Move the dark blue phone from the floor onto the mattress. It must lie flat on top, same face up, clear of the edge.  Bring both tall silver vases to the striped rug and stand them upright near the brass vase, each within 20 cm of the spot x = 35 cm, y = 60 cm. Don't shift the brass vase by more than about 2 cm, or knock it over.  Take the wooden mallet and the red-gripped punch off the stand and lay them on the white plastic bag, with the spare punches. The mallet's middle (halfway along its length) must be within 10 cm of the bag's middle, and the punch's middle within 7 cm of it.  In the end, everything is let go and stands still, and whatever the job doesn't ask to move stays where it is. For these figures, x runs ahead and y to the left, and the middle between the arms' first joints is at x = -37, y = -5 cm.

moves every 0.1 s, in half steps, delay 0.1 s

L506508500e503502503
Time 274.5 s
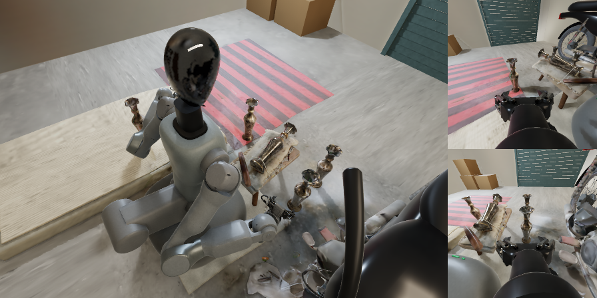C551 R577770384550560563576505435097e452729312 L474765550581556517520501402097e387746454

L525530499499508502500e513510515
L549562496499516502500e528522534
L573588492497524505500e540528547
L591612482496530509500e551530560
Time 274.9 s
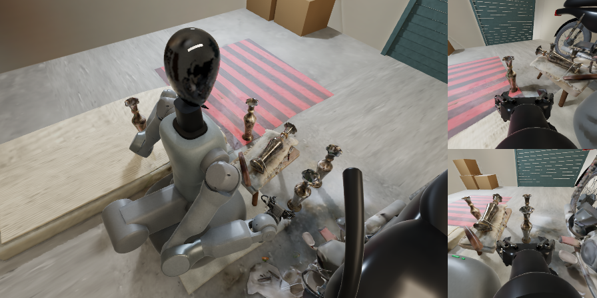C551 R577770384550560563576505435097e452729312 L481774549581558511512502401097e391748458

L604622472498538515500e560530570
L605632460501544518500e568526576
L599632453504550522500e570520578
L579634450506552527500e572512579
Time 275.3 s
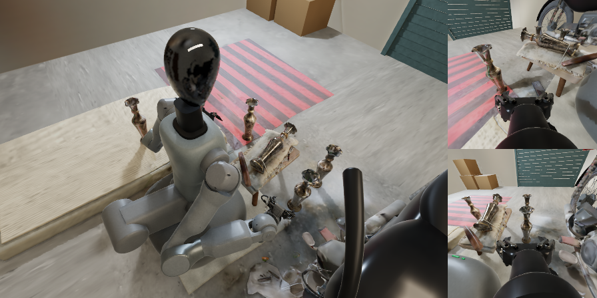C551 R577770384550560563576505435097e452729312 L501799543573568489483503402097e403753472

L559622460508552529500e570504578
L535610469511550530500e565498573
L513594482513546530500e557494563
L498574492512538526500e546490551
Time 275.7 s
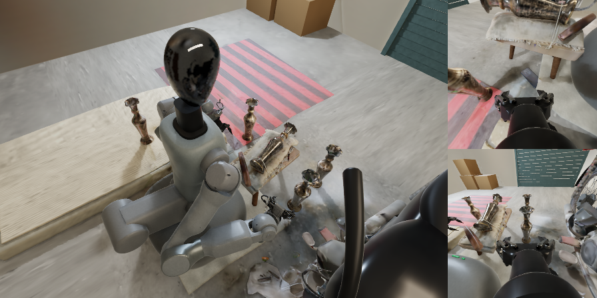C551 R577770384550560563576505435097e452729312 L512823535549583472447503415097e416754487

L492552502508528521500e534490538
L491530505506516513500e521494523
L494512502502506506500e507498509
L496504501
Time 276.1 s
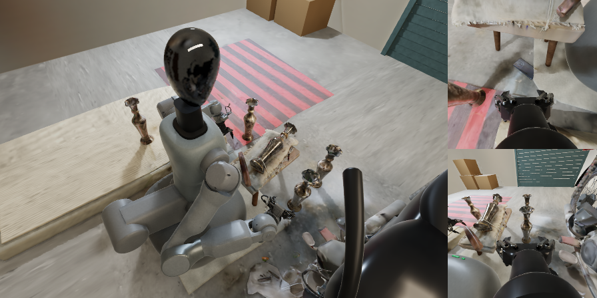C551 R577770384550560563576505435097e452729312 L511833535533590470433500426097e423753494

hold
hold
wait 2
L509504493499496498500e498504494
L533516476498486492500e500512477
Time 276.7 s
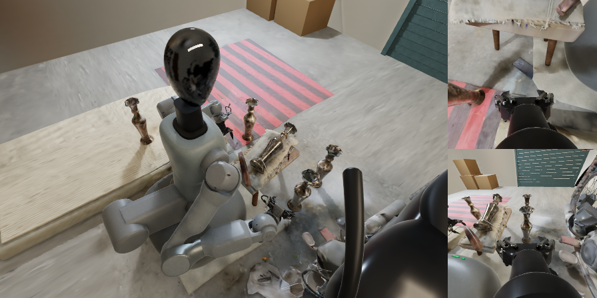C551 R577770384550560563576505435097e452729312 L511833535533590470433500426097e423753494

L562530453497474488500e501522452
L578542436494464487500e504530432
L582548429494456485500e504532418
L567552429495450489500e500530404
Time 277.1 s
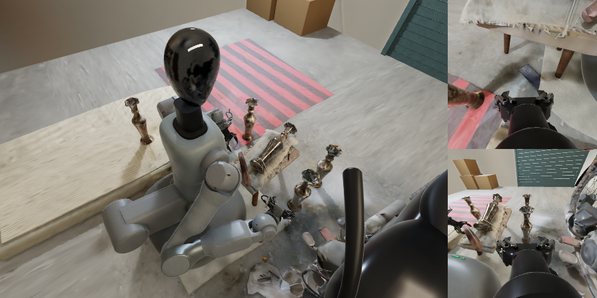C551 R577770384550560563576505435097e452729312 L524840527546586477452503412097e424758484

L546554429495446495500e498526399
L527550434496448501500e499518401
L506548440496452507500e501512408
L493540448496460509500e502506418
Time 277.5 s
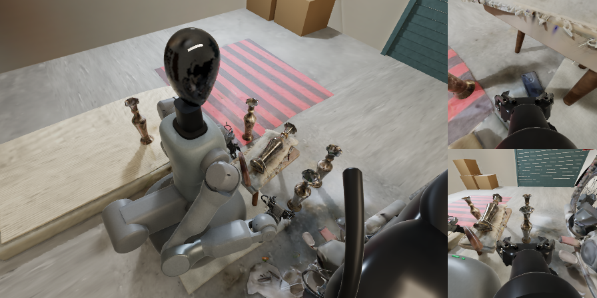C551 R577770384550560563576505435097e452729312 L532851515553585495489501401097e424762465

L486530458498470509500e501502437
L488516472499482504500e497500461
L496504487499494502500e498500484
L500500500
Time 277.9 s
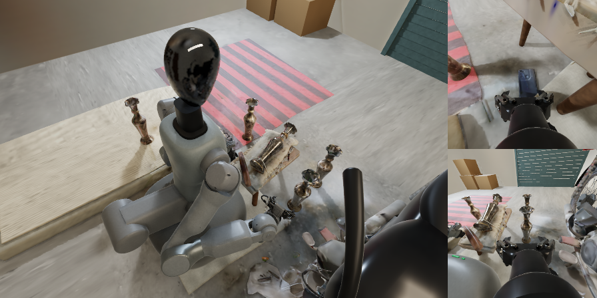C551 R577770384550560563576505435097e452729312 L530857508548587504507500400097e424763454

L502498501
hold
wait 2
L512510482
L522522467
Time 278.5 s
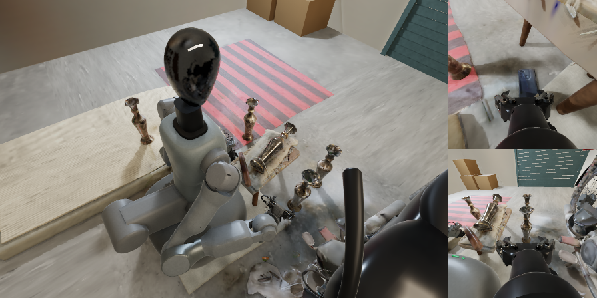C551 R577770384550560563576505435097e452729312 L530857508548588504508500400097e425763453

L529532469
L523532485e511502518
L517528493e504502528
L505520496
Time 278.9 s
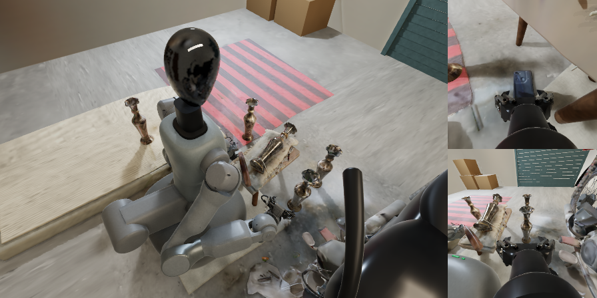C551 R577770384550560563576505435097e452729312 L536862503549587504508500400097e428764453

L506516498
L509516504
L509514502e499500525
L508512498e494498529
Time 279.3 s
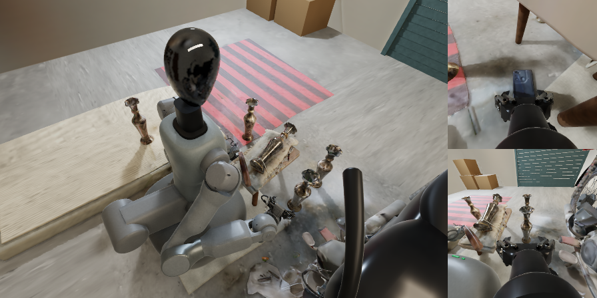C551 R577770384550560563576505435097e452729312 L537866502548587504508500400097e430764456

L502514501
L504512499
L504510501
L506510500e498498521
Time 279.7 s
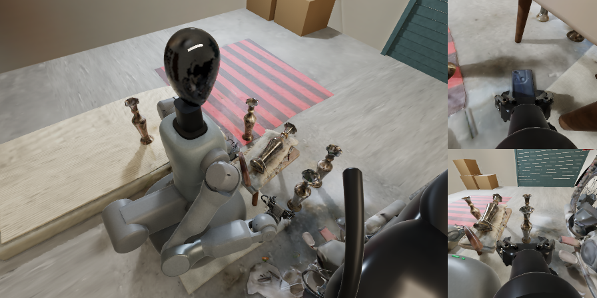C551 R577770384550560563576505435097e452729312 L538868502548588504508500400097e430764459

L506506500e493498525
L499504502
hold
hold
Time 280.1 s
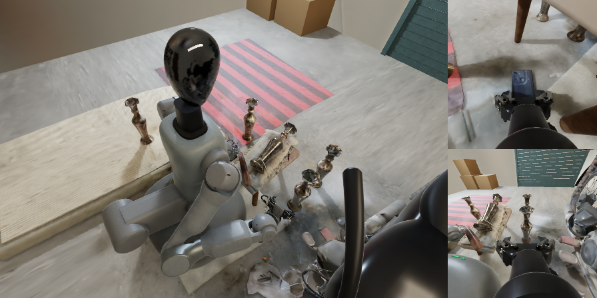C551 R577770384550560563576505435097e452729312 L539869502548587503508500400097e430764462

hold
L499502502502498499460
L501502502502498499460
L499502496500500500460
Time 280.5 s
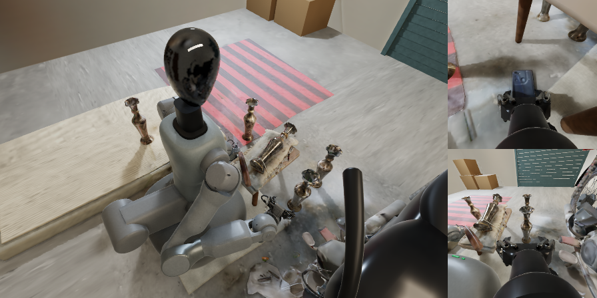C551 R577770384550560563576505435097e452729312 L539869503548587504508501400083e430764462

L499500498500500500460
L499500498500500500460
L499500498500500500460
L489462505500506500490
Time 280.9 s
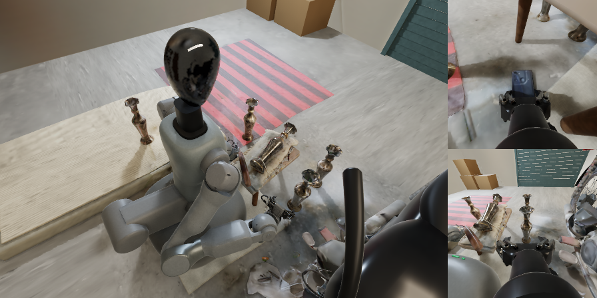C551 R577770384550560563576505435097e452729312 L539869503548587505508501400080e429763463

L477424513500510500490
L476400532503516497490
L480394533503522495490
L472400533503520497490
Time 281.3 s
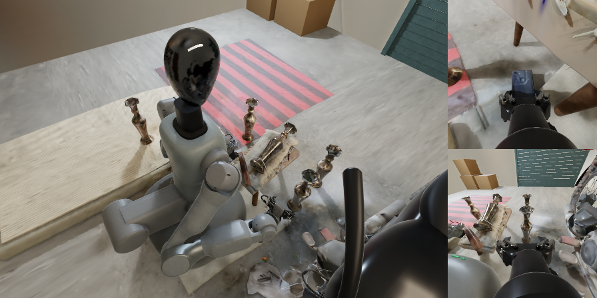C551 R577770384550560563576505435097e452729312 L532856504547588499499499400080e419761468

L469404532503518497490
L469406530501516498490
L468406534501514498490
L468408532501514498490
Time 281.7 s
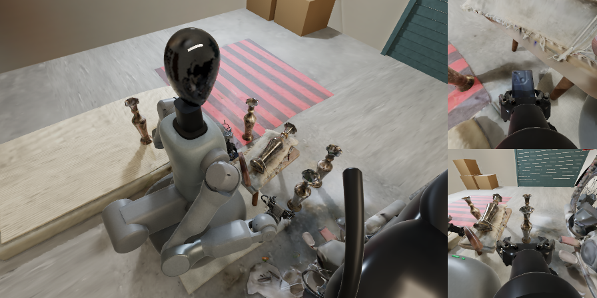C551 R577770384550560563576505435097e452729312 L524838510547588493487499401080e408754479

L466410533503514497490e460468528
L483444521503508497490e479486508
L501476510
L504494501
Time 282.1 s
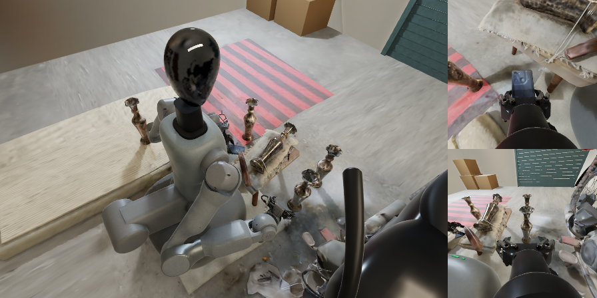C551 R577770384550560563576505435097e452729312 L518826515547588490480500402080e401749484

L504494501
L504494501
L504494501
L504496501
L502498501
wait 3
L496500516500496500490e499500498
L477506552500486500490e496500495
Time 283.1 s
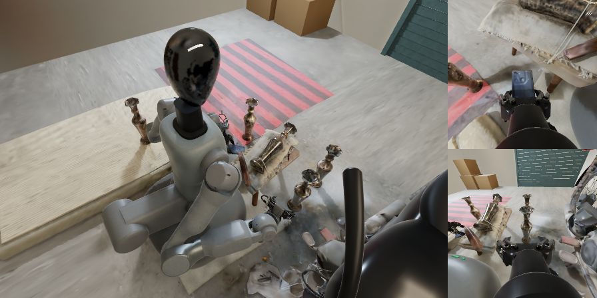C551 R577770384550560563576505435097e452729312 L519825515548587490480500402080e401749484

L449514598501474502490e492500486
L412524635499462504490e488502479
L380524657499452502490e485500475
L349526664499446502490e482498472
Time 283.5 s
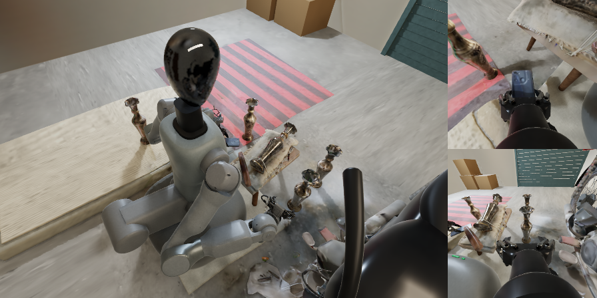C551 R577770384550560563576505435097e452729312 L507827537548587501500501400080e400749481

L324526656499446502490e481498470
L313520639498446501490e484498471
L311516612498448501490e484498471
L329514584498456501490e487498475
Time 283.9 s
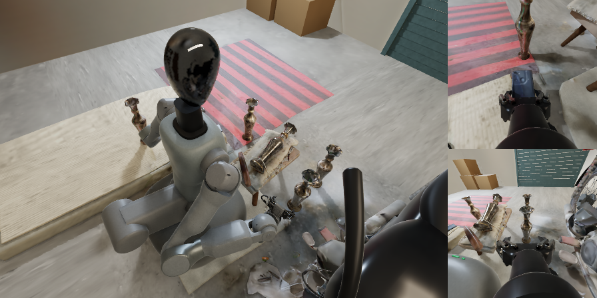C551 R577770384550560563576505435097e452729312 L473830568545587519537501407080e396749476

L362510556498466499490e489498482
L415508529498478499490e492498488
L464506506498492501490e496500493
L491504498
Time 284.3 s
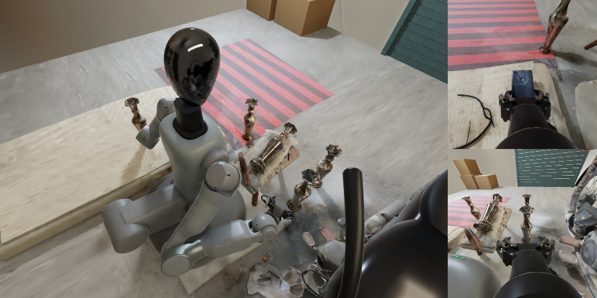C551 R577770384550560563576505435097e452729312 L449831578540587527555500417080e394749473

L495504497
L497504497
L497504497
L497504497
L498502499
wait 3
L498520499
L498536499499498498490
L501538498
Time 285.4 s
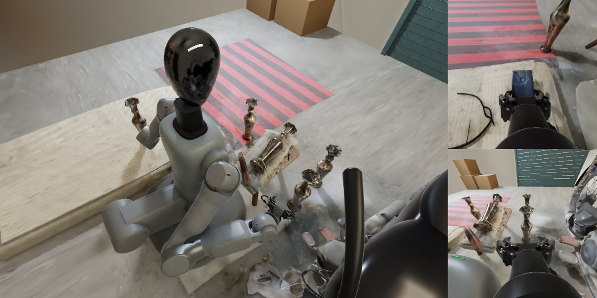C551 R577770384550560563576505435097e452729312 L448833578540587527556500417080e395749473

L502522499
L502516501
L502518501
L504518501
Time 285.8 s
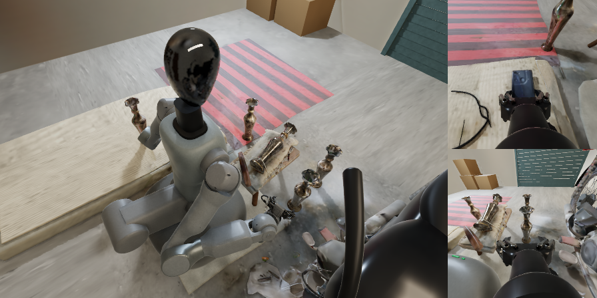C551 R577770384550560563576505435097e452729312 L448838578541587527556499417080e397750473

L502514501
L502512501e515510496
L502512501e517510495
L506510500
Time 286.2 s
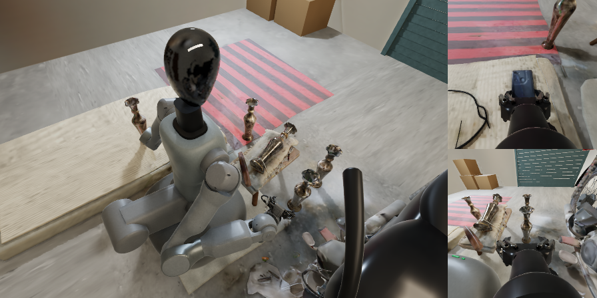C551 R577770384550560563576505435097e452729312 L448841578540588527556499417080e398751473

L502508501
L502508501
L502506501
hold
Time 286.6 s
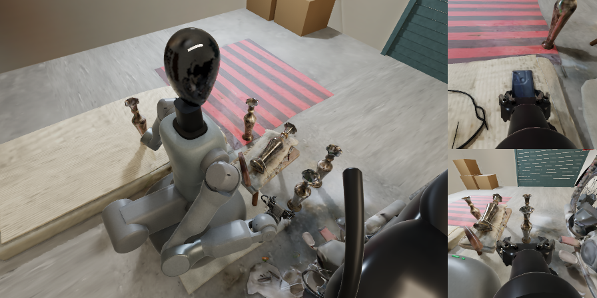C551 R577770384550560563576505435097e452729312 L448843578541587527556499417080e400752473

hold
hold
L502500499500500500518
L502500499500500500518
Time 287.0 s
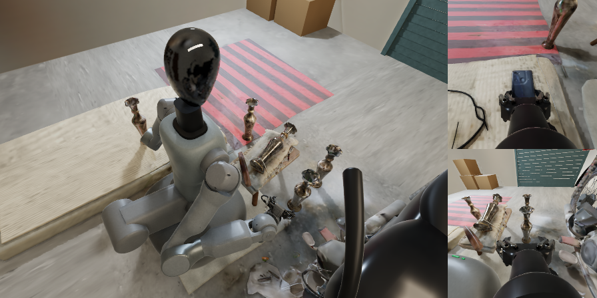C551 R577770384550560563576505435097e452729312 L448843578541587527556499417080e400752473

L502500499500500500516
L500500500500500500505
hold
hold
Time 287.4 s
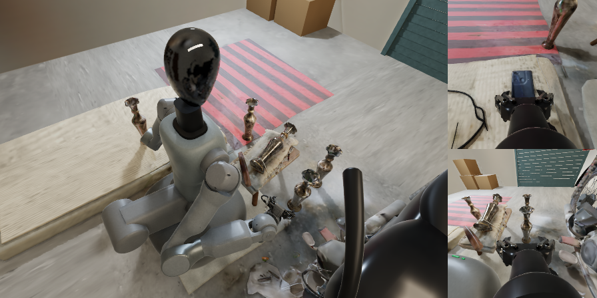C551 R577770384550560563576505435097e452729312 L449843578541587527556499417096e400752472

hold
L505468495503496497500
L511436488507492494500
L521418488513488488500
L530416489518486482500
L537416483517484481500
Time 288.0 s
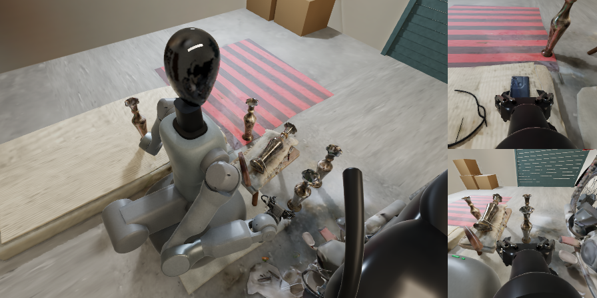C551 R577770384550560563576505435097e452729312 L452831576544583535562500421096e400753462

L537412485516484483500
L544408485516486485500
L543408484515488485500
L545410481513488486500e512498447
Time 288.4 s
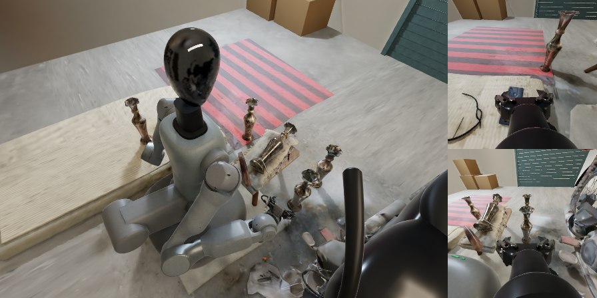C551 R577770384550560563576505435097e452729312 L460815572549573549570500429096e405756447

L542412486513488488500e505494453
L528450488507496494500
L511482495
hold
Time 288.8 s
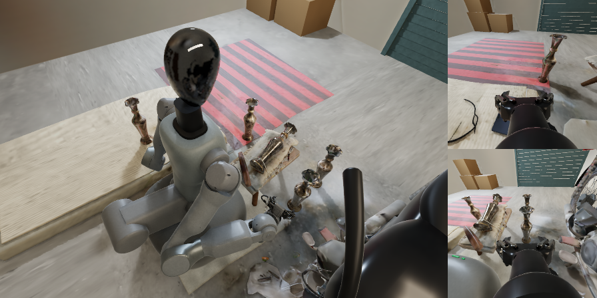C551 R577770384550560563576505435097e452729312 L467802569550566556575499433096e407756439

hold
L508498498e500500500
L534498496501504496500e505504505
L574494491499510490500e514508513
L613492487498514484500e523514523
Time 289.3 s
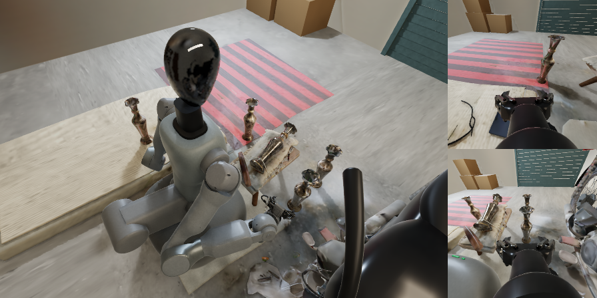C551 R577770384550560563576505435097e452729312 L471801569553565555573498432096e408757440

L648486479499518482500e530516531
L674480467498522480500e535518536
L697466454497526476500e544520544
L712454440497528476500e549518548
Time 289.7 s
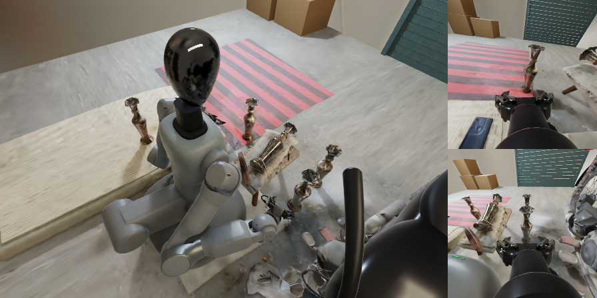C551 R577770384550560563576505435097e452729312 L503797563568557546562487423096e414760447

L721444422497532476500e553518554
L726432402497536476500e558514558
L721424385499538475500e561510562
L714416366500540477500e564506565
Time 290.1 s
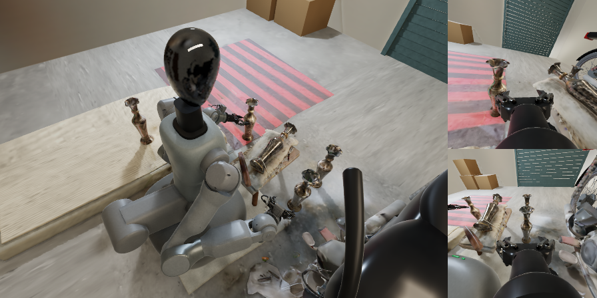C551 R577770384550560563576505435097e452729312 L549784546586543526539476411096e425763458

L697416350501540483500e567502568
L676416337504542484500e570496570
L654424325505542488500e570490570
L633436323506542492500e570484570
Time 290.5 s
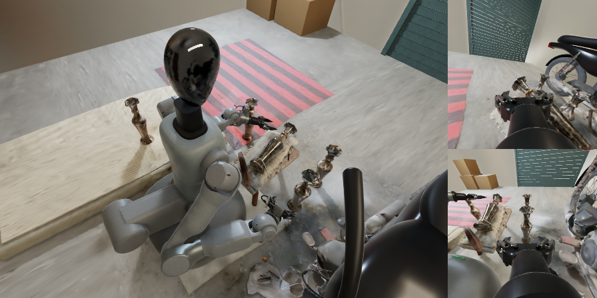C551 R577770384550560563576505435097e452729312 L588766514595531500508474404096e439763472

L609448321509540495500e570478570
L585466330512538499500e565474567
L562484337513536502500e562468563
L544500354516532504500e557464563
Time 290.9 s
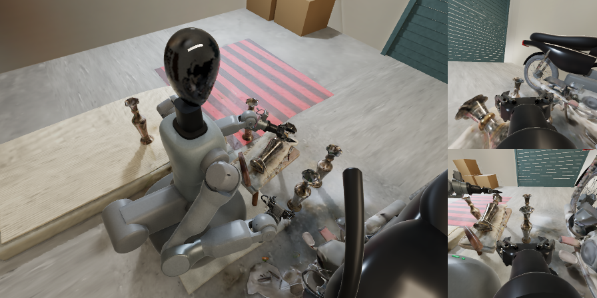C551 R577770384550560563576505435097e452729312 L609755477592528474479480404096e453758485

L527516368516530506500e554462557
L514530390517526508500e548460553
L506540411519522509500e545460549
L499546430519518509500e540460545
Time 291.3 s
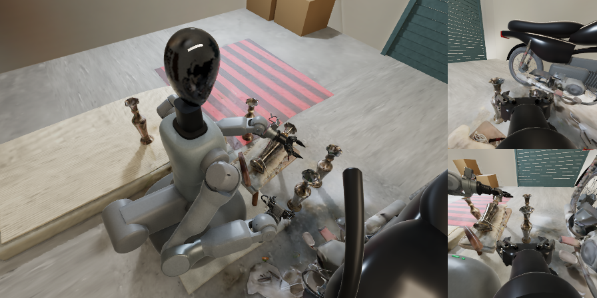C551 R577770384550560563576505435097e452729312 L614758451584536460461489409096e463751497

L495548447517516510500e534462540
L492550465515514510500e528464534
L492544479515510508500e523470529
L493538490512506505500e517476522
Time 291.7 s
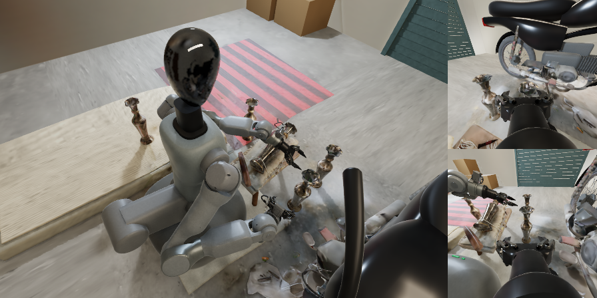C551 R577770384550560563576505435097e452729312 L613767440577546455451497413096e470743504

L495528495509504504500e511482516
L496520501505502503500e507488510
L501508502e504494505
L502504506
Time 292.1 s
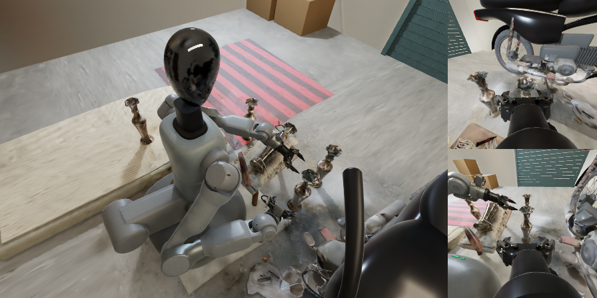C551 R577770384550560563576505435097e452729312 L612772438574550455448500414096e472740507

L501500504
L501500504
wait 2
L495522497
L488544493
L488564487
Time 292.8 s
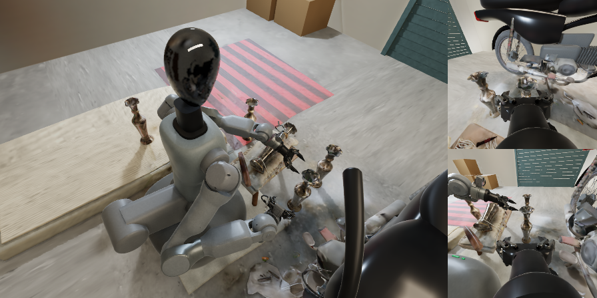C551 R577770384550560563576505435097e452729312 L612774438575549455449500414096e472740507

L499562484502500501500e510498497
L514554477e525494493
L523550477
L529548477
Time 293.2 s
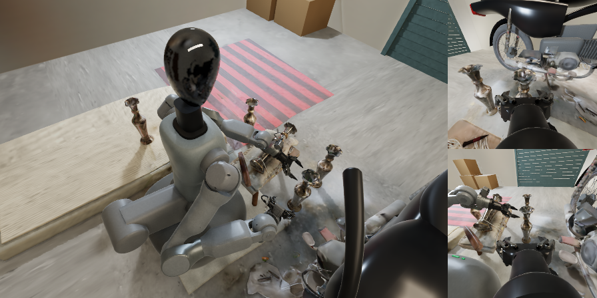C551 R577770384550560563576505435097e452729312 L612785434574550456448501414096e474741505

L531546479
L531538479
L529530484e539490483
L525526487e534486488
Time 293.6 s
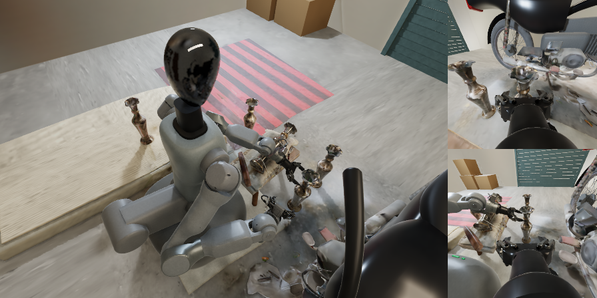C551 R577770384550560563576505435097e452729312 L618793429574550456448500414096e480742499

L515516496
L510514493
L512510492
L514510490
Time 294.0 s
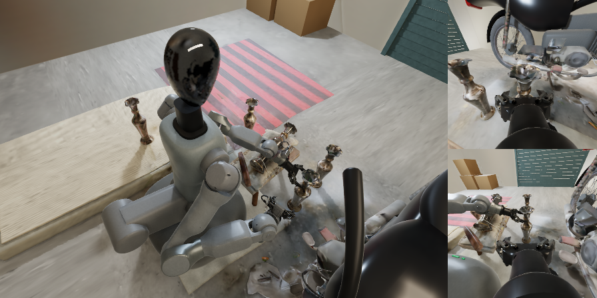C551 R577770384550560563576505435097e452729312 L622796428574550456449501414096e484740497

L510508493
L509508495
L509506493e516488499
L509506493e516488499
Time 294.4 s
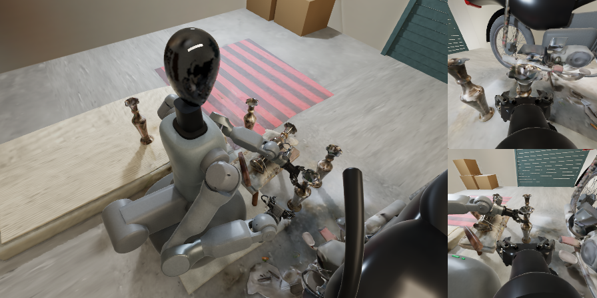C551 R577770384550560563576505435097e452729312 L624798426574550456449500414096e487740495

L509506495
L505506495
L503504495
L501500498
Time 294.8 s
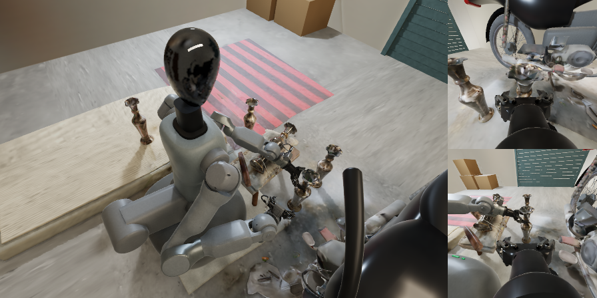C551 R577770384550560563576505435097e452729312 L625799426574550456449501414096e489739495

hold
hold
hold
L499500498501500502460
L499500498501500502460
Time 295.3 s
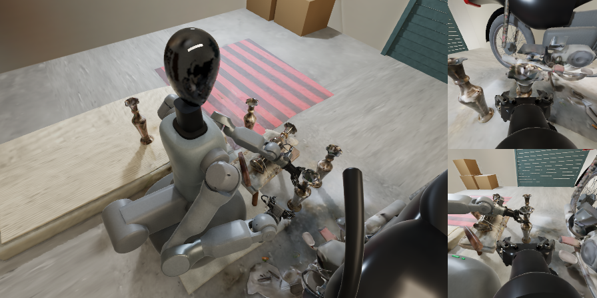C551 R577770384550560563576505435097e452729312 L625799426574551456449501414091e489739495

L501498498500500500460
L499500498500500500460
L500500500500500500460
L500500500500500500460
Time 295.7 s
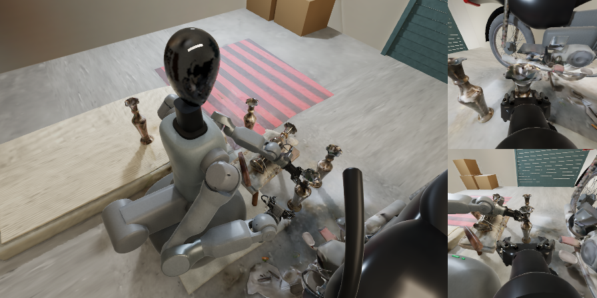C551 R577770384550560563576505435097e452729312 L625799425574551456449501414052e489739495

L500500500500500500460
L500500500500500500460
L503470510
L505440519500498500490
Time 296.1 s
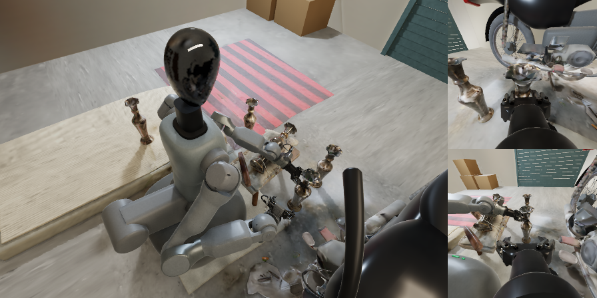C551 R577770384550560563576505435097e452729312 L625799426574552456449500414052e489738496

L518402534
L530374539498496494490
L532368545498496492490
L528374546498496494490e512444551
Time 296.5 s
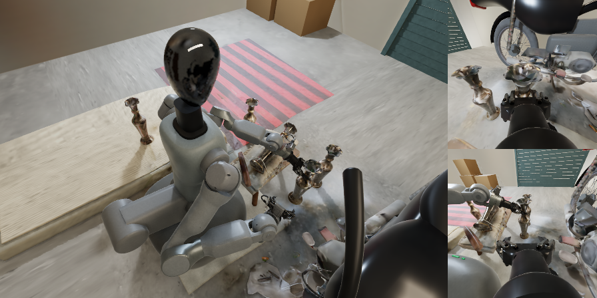C551 R577770384550560563576505435097e452729312 L627784434574553459451500413052e489733502

L525380551e515434552
L528378554500498494490
L518422528
L509462504
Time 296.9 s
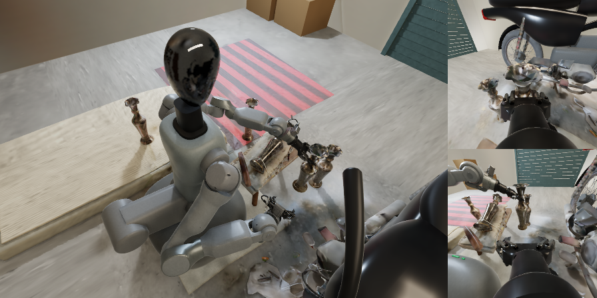C551 R577770384550560563576505435097e452729312 L631764445576552461454501411052e491724510

L501488489
L502488493
L502486493e504490505
L503486495
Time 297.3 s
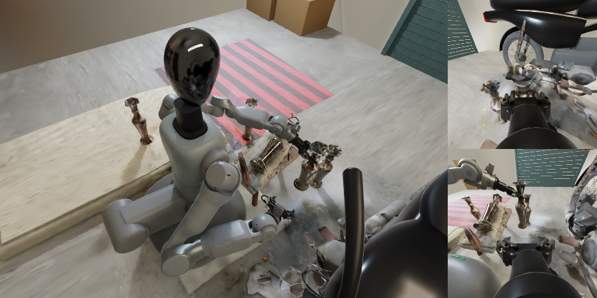C551 R577770384550560563576505435097e452729312 L631763445576552460454500411052e491723511

L504490501
L503496503
L501496502
L501498502
